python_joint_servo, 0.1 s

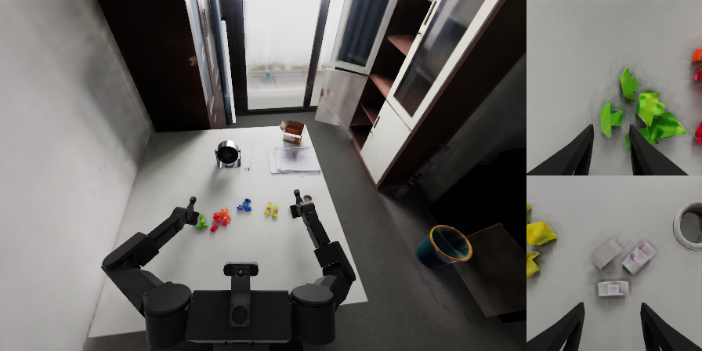R joints -33 29 28 -83 -38 -5 76, 537 -255 70, 42 11 -90, 26 -97 0, 50. L joints 48 -50 -65 86 67 21 -61, 498 313 47, 31 -5 -95, -21 -98 -1, 32. Camera -98 -53 1158, 63 -1 -77, -1 -100 1
right.servo_j([-0.584, 0.508, 0.488, -1.447, -0.661, -0.093, 1.323])
right.gripper.move(0.050)
left.servo_j([0.833, -0.868, -1.127, 1.509, 1.178, 0.373, -1.068])
left.gripper.move(0.032)

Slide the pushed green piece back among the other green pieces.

right.gripper.move(0.051)
left.servo_j([0.879, -0.952, -1.087, 1.652, 1.210, 0.413, -1.151])
left.gripper.move(0.033)
